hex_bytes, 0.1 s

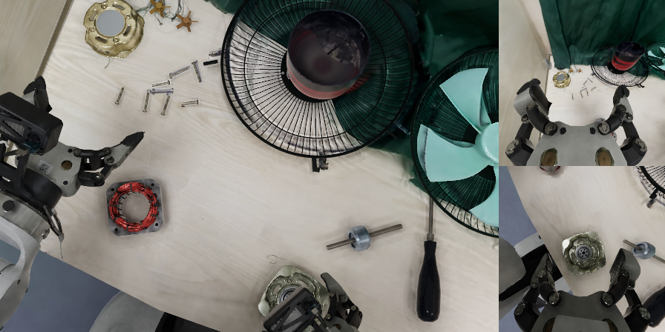R 65 865 -60, -46 71 54, 76 0 65, 111. L -189 712 188, 44 27 86, 89 2 -46, 120. Camera 926, 0 99 16, 100 0 0

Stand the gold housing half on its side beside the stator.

7EC80581B800800800119800800800800800800000
